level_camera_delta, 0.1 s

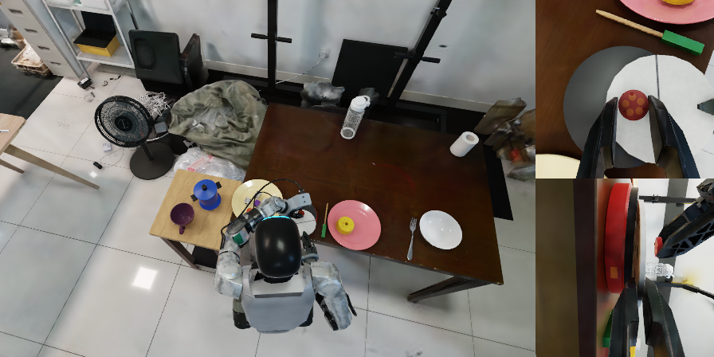R 146 1127 375, -13 10 99, -2 -100 10, 5. L 132 1096 456, 69 72 8, 14 -2 -99, 26. Camera 1163, 0 87 49, 100 0 0

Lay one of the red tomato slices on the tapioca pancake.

R500500500500500500495 L507505503500500500496
